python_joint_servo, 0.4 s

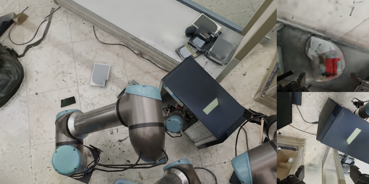R joints 45 -127 111 -94 -71 -41, 369 -334 619, 48 0 -88, 0 100 0, 87. L joints 25 -41 123 -189 -66 -52, 449 -115 58, 48 -8 -87, 16 99 0, 87. Camera 69 1 1436, 28 10 -96, 34 -94 0
right.servo_j([0.794, -2.223, 1.931, -1.645, -1.235, -0.712])
right.gripper.move(0.087)
left.servo_j([0.433, -0.721, 2.141, -3.304, -1.160, -0.905])
left.gripper.move(0.087)

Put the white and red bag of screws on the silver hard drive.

left.servo_j([0.428, -0.747, 2.152, -3.250, -1.152, -0.976])
left.gripper.move(0.088)
